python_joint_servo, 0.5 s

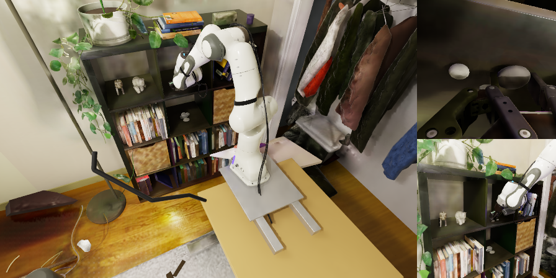R joints 14 26 -3 -118 -8 177 9, 695 159 371, 50 10 -86, -18 98 0, 40. Camera -646 505 1211, 65 -29 -70, -40 -92 0
arm.servo_j([0.250, 0.462, -0.053, -2.063, -0.148, 3.082, 0.161])
arm.gripper.move(0.040)

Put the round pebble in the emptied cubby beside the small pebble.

arm.servo_j([0.244, 0.471, -0.047, -2.058, -0.149, 3.076, 0.159])
arm.gripper.move(0.057)
